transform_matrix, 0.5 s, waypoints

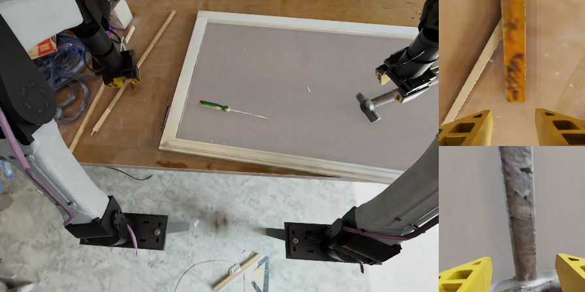R 393 -433 62, 4 -23 -97, -91 -40 6, 50. L 404 307 53, 5 2 -100, 27 -96 0, 33. Camera 27 -8 545, 35 6 -93, 5 -100 -4
right matrix: 0.403 -0.915 0.036 0.393 -0.887 -0.400 -0.230 -0.433 0.225 0.060 -0.973 0.062; gripper: 0.050
left matrix: 0.961 0.271 0.051 0.404 0.270 -0.963 0.017 0.307 0.054 -0.002 -0.999 0.053; gripper: 0.033

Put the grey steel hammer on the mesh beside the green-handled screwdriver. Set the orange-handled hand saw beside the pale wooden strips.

right matrix: 0.424 -0.905 0.036 0.391 -0.879 -0.420 -0.224 -0.441 0.218 0.064 -0.974 0.039
left matrix: 0.961 0.270 0.057 0.410 0.269 -0.963 0.019 0.307 0.061 -0.003 -0.998 0.034; gripper: 0.034
